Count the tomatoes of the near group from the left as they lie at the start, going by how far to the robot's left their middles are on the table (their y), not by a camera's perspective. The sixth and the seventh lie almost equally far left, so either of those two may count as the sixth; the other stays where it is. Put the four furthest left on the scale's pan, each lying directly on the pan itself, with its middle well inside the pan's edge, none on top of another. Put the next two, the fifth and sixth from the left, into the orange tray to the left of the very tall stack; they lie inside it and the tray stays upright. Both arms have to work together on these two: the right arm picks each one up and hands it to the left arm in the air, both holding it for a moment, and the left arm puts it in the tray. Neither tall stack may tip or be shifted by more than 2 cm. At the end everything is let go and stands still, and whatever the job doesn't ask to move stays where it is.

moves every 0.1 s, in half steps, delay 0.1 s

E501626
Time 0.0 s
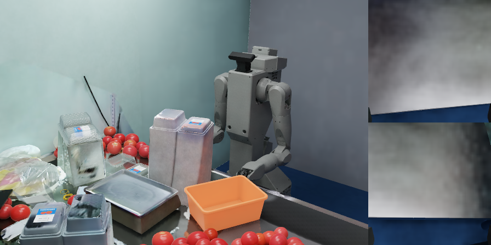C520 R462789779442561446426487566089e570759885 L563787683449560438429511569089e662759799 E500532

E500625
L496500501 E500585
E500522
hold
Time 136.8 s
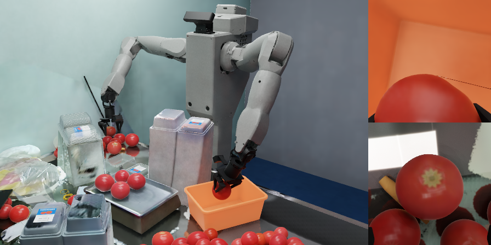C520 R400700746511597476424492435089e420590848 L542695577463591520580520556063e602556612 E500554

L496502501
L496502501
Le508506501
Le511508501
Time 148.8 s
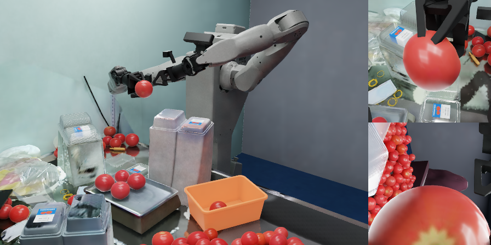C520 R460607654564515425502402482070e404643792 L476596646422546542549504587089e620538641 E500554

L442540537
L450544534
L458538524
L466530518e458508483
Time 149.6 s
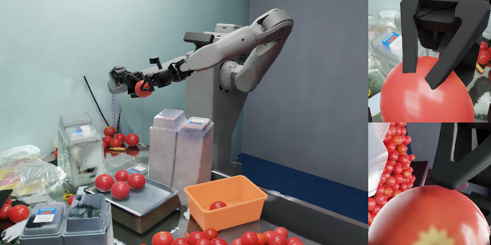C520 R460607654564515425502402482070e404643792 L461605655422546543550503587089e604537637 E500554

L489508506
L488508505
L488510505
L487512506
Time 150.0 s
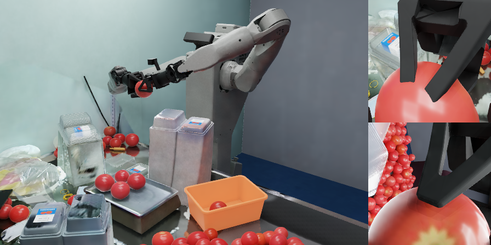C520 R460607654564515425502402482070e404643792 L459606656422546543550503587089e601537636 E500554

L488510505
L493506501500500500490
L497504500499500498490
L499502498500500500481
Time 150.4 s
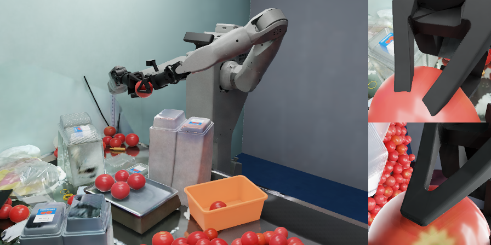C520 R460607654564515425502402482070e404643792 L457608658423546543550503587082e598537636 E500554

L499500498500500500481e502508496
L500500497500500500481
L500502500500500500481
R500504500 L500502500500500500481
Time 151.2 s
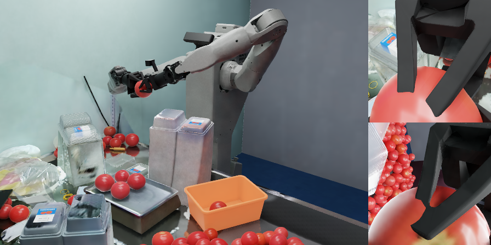C520 R460607654564515425502402482070e404643792 L456607657423547543550503587064e598537636 E500554

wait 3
R500504500
hold
hold
R500504500500500500520
R500504500500500500520
R500504500501500502515
R500508500
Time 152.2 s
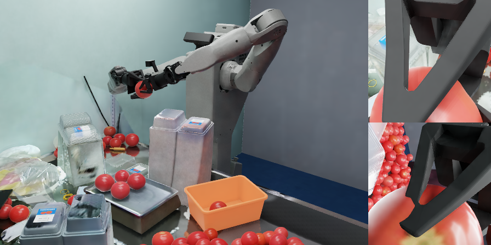C520 R460607654564514425501401483087e404643792 L457608657423547543550503587064e598537636 E500554

R500506500
R500504500
R500504500
R489502512 L524488485
R479500525 L547474472
R470500533 L562464462500498500490
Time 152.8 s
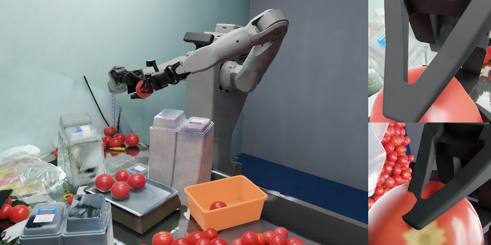C520 R459606655565514425501402483089e404643793 L459608657424547544551502586064e600538636 E500554

R477506522 L538472471
R481512521 L538482474499496498490
R481508524 L550490466499494493490
R476506530 L562490456498492491490e573524507
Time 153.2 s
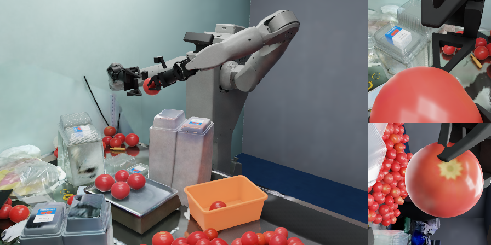C520 R455604660564514425502401483089e404640800 L468603650423549542549501587064e612539637 E500554

R477506522 L540484467497492497490e555526501
R479508522 L540486470500492497490
R478506526 L549494465499492493490
R474506532 L559490459498492491490
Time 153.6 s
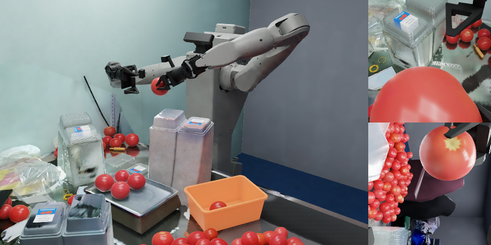C520 R451603665564514425502401483089e404637806 L478602643424553538544499590064e622542638 E500554

R478508521 L539488468499492496490
R478506521 L540488470499492496490
R478506526 L549492462499492493490e549526509
R473508530 L561492455497490490490e557532513
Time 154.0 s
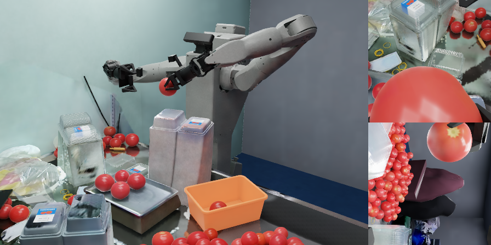C520 R447602669565514425502401483089e405634811 L487601636425557533539498592064e631544641 E500554

R477508522 L539490465499492496490
R489508509 L539494468499492496490
R496510501 L549502465499490493490
R499510498 L561504455498488488490
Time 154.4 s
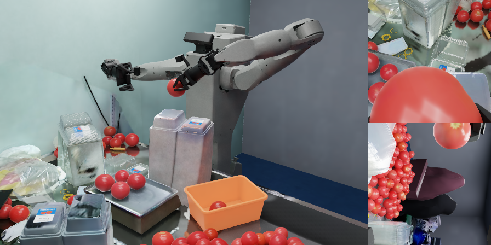C520 R444602673564515424502401483089e406631816 L496600629426561529533496594064e639548643 E500554

R499510498 L540498470498492494490
R499510498 L537500472498492494490e529524507
R500510500 L547510466498490491490e535530508
R499510498 L561518455498488488490
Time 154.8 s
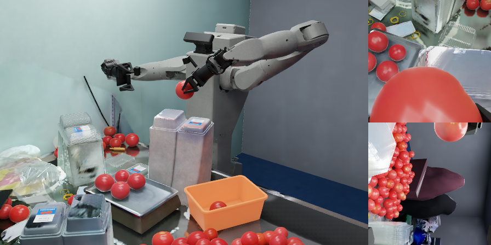C520 R444602673564515424502401483089e406631817 L504600623428565524528496596064e645550645 E500554

R499508498e503514497 L540512467501492494490
R499508498e503514497 L534510472499492493490
R499510498 L543516470498490491490
R499512498 L558528457497486487490e530522514
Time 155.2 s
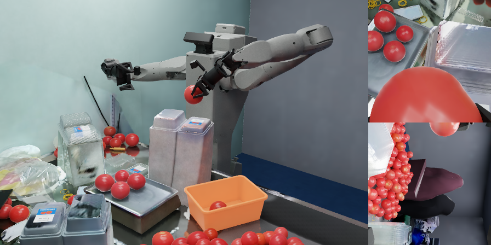C520 R444601673564514425502401484089e406632816 L514604616431570519520494598064e651555647 E500554

R499510498 L538516471499490493490e522520508
R497508500 L534514475499492496490
R498508501 L543528470498490491490
R499508498 L555540460497488487490
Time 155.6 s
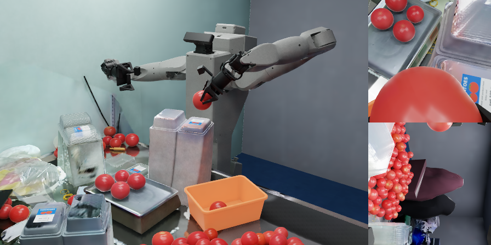C520 R444602673564514425502401484089e406632816 L523609609434574514513493599064e655558649 E500554

R499508498 L534522475498492491490
R499508498 L531522477498490491490
R498508501 L538532474498488488490
R498508501 L552550465499486486490
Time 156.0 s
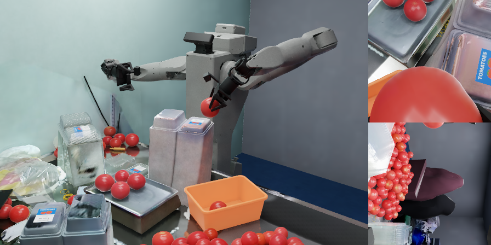C520 R444602673564514425502401484089e406632816 L531615603438578509506493600064e657558651 E500554

R499508498 L535534476498492491490e496482514
R499508498 L529532479498492491490e495480512
R500506500 L533538478497490490490
R500506500 L545558470499486486490
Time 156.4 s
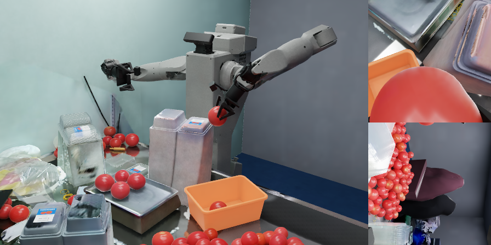C520 R444602673564514425502401483089e406632816 L538623598443582504498494600064e658556654 E500554

R498506501 L533544483501490489490
R500506500 L527542488500492490490
R499506498 L528550487498492491490
R500506500 L539568481500488487490e492492499
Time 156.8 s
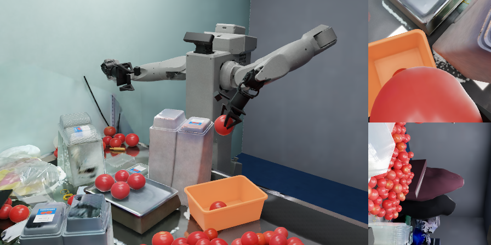C520 R444602673564514425502401483089e406632816 L544632594449586500491495599064e658555654 E500554

R498506501 L528550490500492490490e487486500
R498506501 L521546493500492490490
R500506500 L525556492500490490490
R499506498 L531574490500488487490
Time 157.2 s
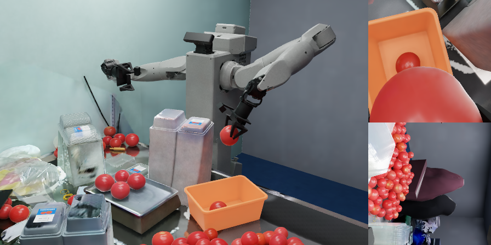C520 R444602673564514425502401483089e406632816 L549641592454589497485496599064e657554654 E500554

R500506500 L524556498501492489490
R500506500 L520556502502494490490
R497506500 L518562500501492492490e487504485
R500506500 L525576495498488488490e483508480
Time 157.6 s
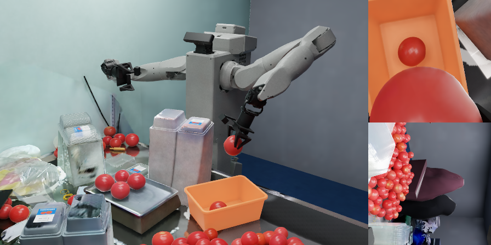C520 R444602673564514425502401483089e406632816 L554652590460591493478498597064e656557651 E500554

R500506500 L520556502502492490490
R500506500 L519558508502494490490
R500506500 L517562502500492490490
R498506501 L522578498498490488490
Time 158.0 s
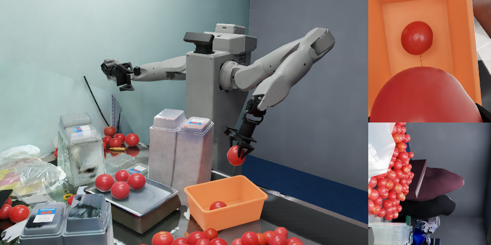C520 R444602673564514425502401483089e406632816 L558663589466594489471501596064e654558647 E500554

R498506501 L517558504504494492490e485510481
R500506500e502512499 L516560507504496492490e483512480
R500504500e502512496 L518566500500494490490
R502506499 L519574495497492490490
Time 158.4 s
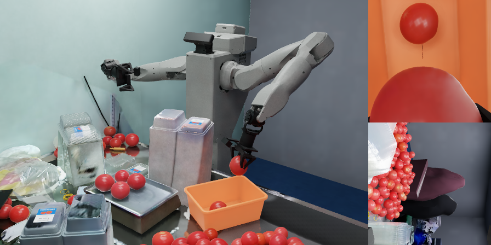C520 R444602673564515425502401483089e406633816 L561675589472595488466502594064e652562643 E500554

R502506499 L514556504502494493490
R500506500 L509560508503496495490
L505568503501496494490e486536470
L503578497499496496490e485548466
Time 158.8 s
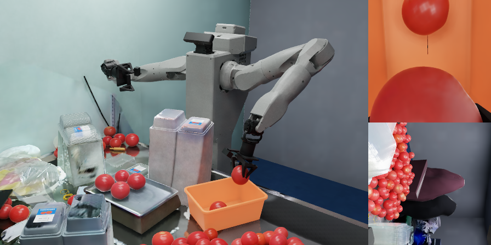C520 R444602673564514425502401483089e406634816 L562686589476596486462504593064e651568638 E500554

L508562506503498495490
L506566508
L497570500
L496562493
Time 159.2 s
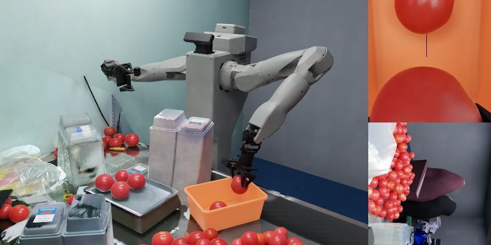C520 R444603673564514425502401483089e406634816 L562697589477597487461504592064e649576633 E500554

L507572502
L508572506
L503562503
L507550505
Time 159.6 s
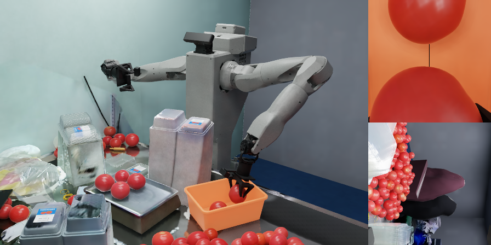C520 R444603673564514425502401483089e406634816 L561709588477596486461504592064e648585629 E500554

L507540502
L504532499
L503528500
L504526502
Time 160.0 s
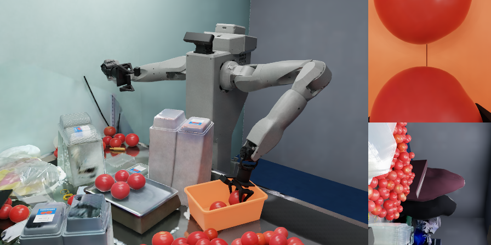C520 R444603673564514425502401483089e406634816 L561715588478597487461503592064e647589627 E500554

L504522502
L503514500
L503514500
L502516499
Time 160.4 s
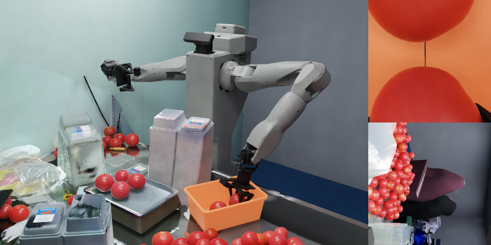C520 R444603673564514425502401483089e406634816 L561718589478597487461503592064e646591626 E500554

L502516499
L504512502499500498526
L504506502499500498526
L504506502500502497519
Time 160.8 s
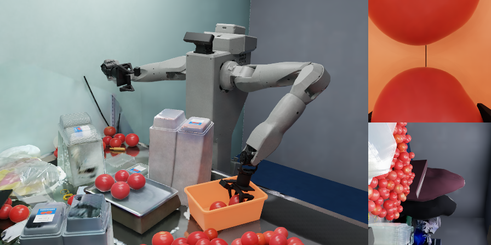C520 R444603673564514425502401483089e406634816 L561720588478597486460504592078e645592626 E500554

L504506502
L503506503
L504504502
L505506503
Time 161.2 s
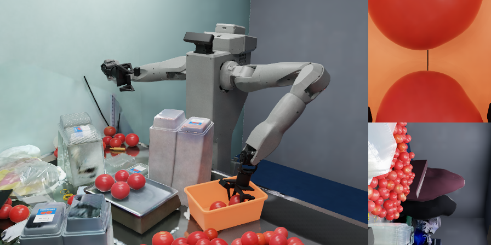C520 R444603673564514425502401483089e406634816 L560719587477596486461504592088e645592626 E500554

L505506503
L507506505
L505506503
L505506503
L507508505
L505506503
L507506505
L507506505
L505506503
L505508503
L507508505
L507506505
L505506503
L505506503
L507508505
L505506503
L505506503
L505506503
L507506505
L505506503
L504504502
L504506502
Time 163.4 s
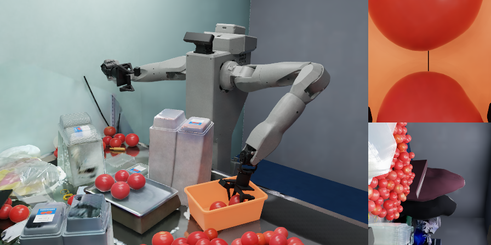C520 R444603673564514425502401483089e406634816 L560719587477596486461504592088e645591626 E500554

L503506503
L503506503
L504504502
L512458508
L519412513
L517368512e546416556
L510332510e536380566
L510354510e527390558
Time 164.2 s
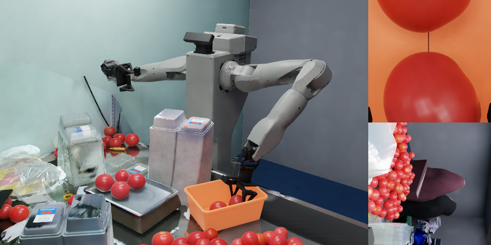C520 R444603673564514425502401483089e406634816 L563715589479597487461504592088e647588628 E500554

L516332510e520364569
L512352508e514380561
L514330507e511362574
L514358504e507382565
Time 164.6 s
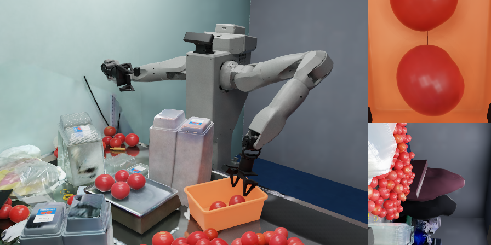C520 R444603673564514425502401483089e406634816 L563701590478597487462503592088e649577633 E500554

L514340504e506372576
L513326503e502364587
L508360501e502394571
L507400499e502426553
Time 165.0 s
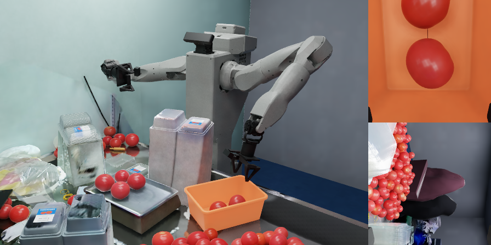C520 R444603673564514425502401483089e406634816 L564683590478597488462503592088e649563640 E500554

L506444498e501460533
L504484499
L504510507
L504510507
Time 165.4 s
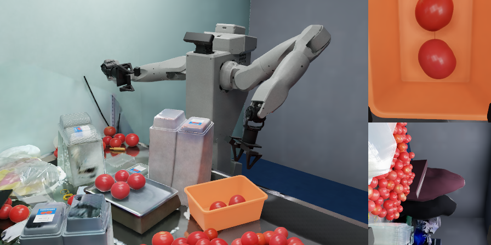C520 R444603673564514425502401483089e406634816 L565671589478596485462506592088e649554646 E500554

L501506504
L501506504
L501506504
L501508504
L503508503
L503506503
L503504503
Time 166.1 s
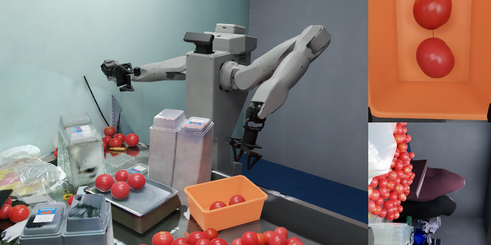C520 R444603673564514425502401483089e406634816 L565672590478596485461505592088e649554646 E500554

L501504502
L503504503
L501504502
L501504502
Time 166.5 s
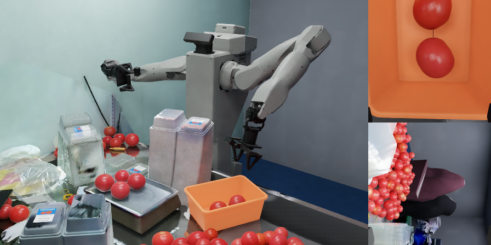C520 R444603673564514425502401483089e406634816 L565672590478597485461505592088e649554646 E500554

L501504502
L501504502
L501504502
L501504502
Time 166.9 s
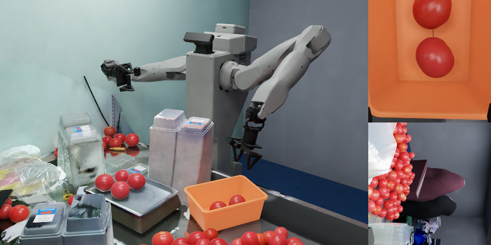C520 R444603673564514425502401483089e406634816 L565672590478597486461505592088e649554646 E500554

hold
hold
hold
L501504502
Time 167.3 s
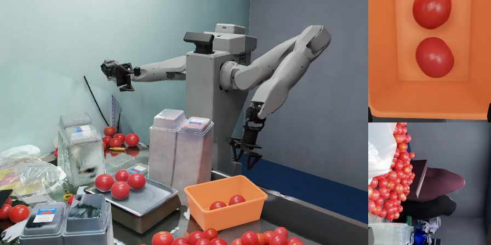C520 R444603673564514425502401483089e406634816 L565672590478597486461505592088e649554646 E500554

done
